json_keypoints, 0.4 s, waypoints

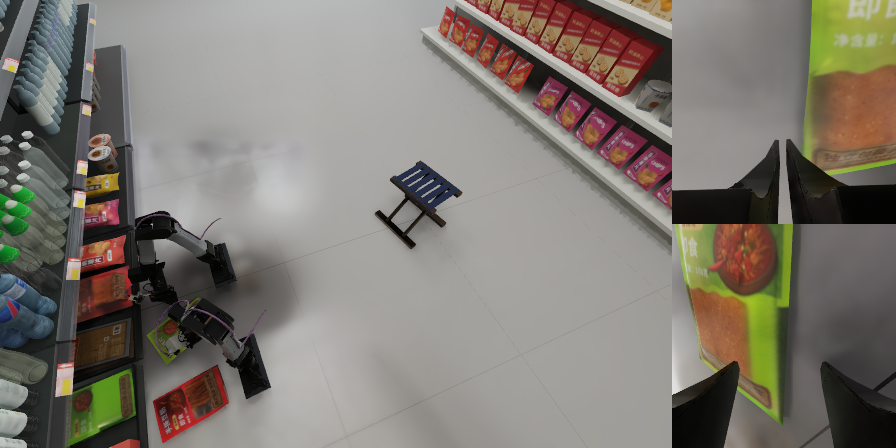R 235 -156 -46, 9 73 -68, 27 -67 -69, 62. L 144 48 -32, 27 -5 -96, 34 -93 14, 5. Camera -166 713 1386, -25 -54 -80, -91 42 0
{"right": {"points": [224.0, -243.7, 35.2, 224.2, -128.6, -18.1, 246.3, -183.9, -74.4]}, "left": {"points": [111.8, 53.2, 83.3, 148.6, 36.1, -30.3, 140.2, 59.0, -33.8]}}

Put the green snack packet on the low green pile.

{"right": {"points": [213.8, -239.8, 23.4, 210.3, -123.2, -26.6, 230.0, -177.1, -85.7]}, "left": {"points": [111.7, 52.5, 71.8, 150.0, 41.2, -42.1, 141.5, 64.0, -44.6]}}
